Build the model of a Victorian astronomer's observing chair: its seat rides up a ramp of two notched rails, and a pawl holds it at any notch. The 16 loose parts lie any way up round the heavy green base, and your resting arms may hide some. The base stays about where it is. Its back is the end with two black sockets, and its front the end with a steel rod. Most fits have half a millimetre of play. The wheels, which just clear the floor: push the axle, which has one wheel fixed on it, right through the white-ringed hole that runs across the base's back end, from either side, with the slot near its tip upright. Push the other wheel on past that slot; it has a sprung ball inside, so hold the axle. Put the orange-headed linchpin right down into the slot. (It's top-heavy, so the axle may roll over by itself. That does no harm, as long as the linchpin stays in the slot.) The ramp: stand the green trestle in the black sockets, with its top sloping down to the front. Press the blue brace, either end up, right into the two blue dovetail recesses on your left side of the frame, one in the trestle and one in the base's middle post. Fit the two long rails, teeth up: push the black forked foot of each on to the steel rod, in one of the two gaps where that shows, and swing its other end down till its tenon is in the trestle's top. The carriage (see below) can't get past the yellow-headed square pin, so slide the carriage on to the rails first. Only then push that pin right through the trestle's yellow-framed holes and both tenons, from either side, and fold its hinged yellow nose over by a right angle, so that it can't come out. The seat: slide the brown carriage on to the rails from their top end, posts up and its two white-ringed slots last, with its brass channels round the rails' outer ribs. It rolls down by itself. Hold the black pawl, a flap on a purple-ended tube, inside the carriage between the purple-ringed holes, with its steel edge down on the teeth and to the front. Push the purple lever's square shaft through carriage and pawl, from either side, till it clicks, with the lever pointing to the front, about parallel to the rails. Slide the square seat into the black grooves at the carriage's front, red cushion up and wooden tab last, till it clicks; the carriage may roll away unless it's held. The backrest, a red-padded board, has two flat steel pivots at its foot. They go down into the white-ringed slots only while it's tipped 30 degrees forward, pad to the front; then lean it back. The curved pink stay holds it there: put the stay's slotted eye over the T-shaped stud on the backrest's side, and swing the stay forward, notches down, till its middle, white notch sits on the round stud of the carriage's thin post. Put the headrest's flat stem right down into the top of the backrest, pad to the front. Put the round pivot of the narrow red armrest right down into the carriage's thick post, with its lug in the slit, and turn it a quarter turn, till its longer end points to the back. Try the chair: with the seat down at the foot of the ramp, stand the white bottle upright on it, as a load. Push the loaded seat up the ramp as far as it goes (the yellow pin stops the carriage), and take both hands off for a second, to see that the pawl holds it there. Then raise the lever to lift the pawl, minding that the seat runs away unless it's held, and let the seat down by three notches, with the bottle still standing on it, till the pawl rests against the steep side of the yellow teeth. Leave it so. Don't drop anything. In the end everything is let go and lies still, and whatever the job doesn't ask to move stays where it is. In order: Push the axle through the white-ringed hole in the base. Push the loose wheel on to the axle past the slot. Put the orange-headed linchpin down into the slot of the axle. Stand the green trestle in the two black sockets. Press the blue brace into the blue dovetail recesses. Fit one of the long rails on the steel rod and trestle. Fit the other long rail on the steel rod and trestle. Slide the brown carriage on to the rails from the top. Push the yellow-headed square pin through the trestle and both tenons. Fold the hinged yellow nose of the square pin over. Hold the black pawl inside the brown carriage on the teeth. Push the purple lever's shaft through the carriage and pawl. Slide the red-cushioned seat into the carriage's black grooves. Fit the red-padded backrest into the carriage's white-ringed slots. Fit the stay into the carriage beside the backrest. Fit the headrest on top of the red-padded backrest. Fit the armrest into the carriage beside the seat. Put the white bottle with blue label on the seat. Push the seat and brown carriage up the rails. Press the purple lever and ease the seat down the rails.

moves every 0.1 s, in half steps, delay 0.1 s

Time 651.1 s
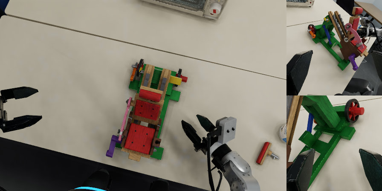C575 R532687284451533581582550529057e559651206 L440648285593525527536454419081e402650233

R570512482501536477500
R571512478499538478500
R573512471495538477500
R572512465495536477500
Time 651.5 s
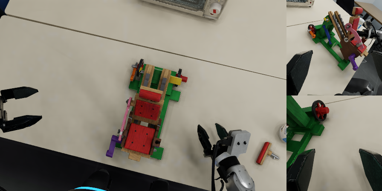C575 R545690279477540588592539506057e559648200 L440648285593525527536454419081e402650233

R545504480498522484500
R544504476497522486500
R553508463494528483500
R544508468493522485500
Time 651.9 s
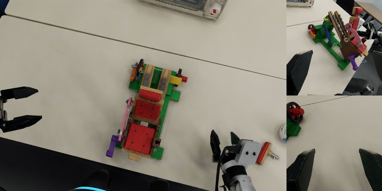C575 R555692274497545589595529489057e559644197 L440648285593525527536454419081e402650233

R542502468495522485500
R552506458492526483500
R542508460493522485500
R543500462495522485500e494486483
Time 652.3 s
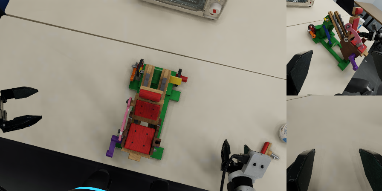C575 R564692267515548586594520473057e558640194 L440648285593525527536454419081e402650233

R543502455493524485500e494484483
R540502458493520485500
R531496466495516487500
R527498465493514487500
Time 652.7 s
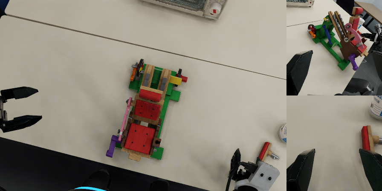C575 R571692261530549582591512459057e557637192 L440648285593525527536454419081e402650233

R523502466492512490500
R517500474494510491500
R513502477494508493500
R509504477495506495500
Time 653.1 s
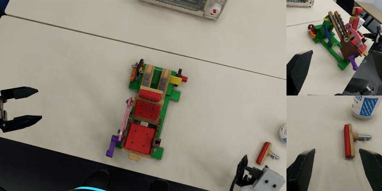C575 R575692256539550577587506452057e557635192 L440648285593525527536454419081e402650233

R506506482495502495500
R506506482495502495500
R508506480493504495500
R509508477493506495500
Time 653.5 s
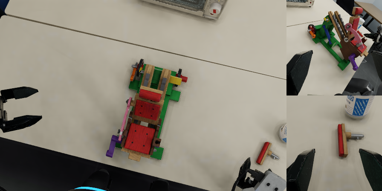C575 R577691254543550575586504449057e557634192 L440648285593525527536454419081e402650233

R504506483495504497500
R501508485
R499508486
R497508488
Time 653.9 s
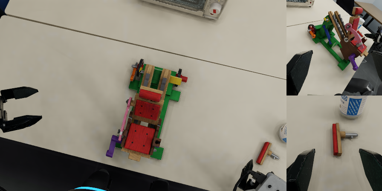C575 R578691253545549574585503447057e557633192 L440648285593525527536454419081e402650233

R497510488
R498510490
R497510488
R499512486494498499500
